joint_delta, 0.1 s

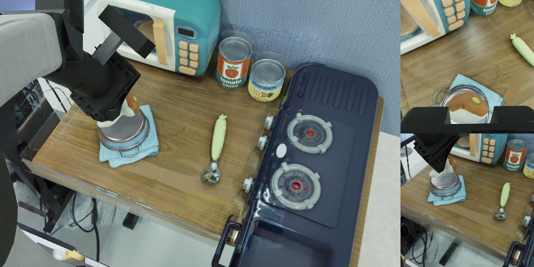R joints 26 92 59 -36 19 48, 306 118 81, 46 -15 -88, -42 -90 -6, 14. Camera 23 -163 603, 49 20 -85, 37 -93 0

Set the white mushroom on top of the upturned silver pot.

R511524507504515495497
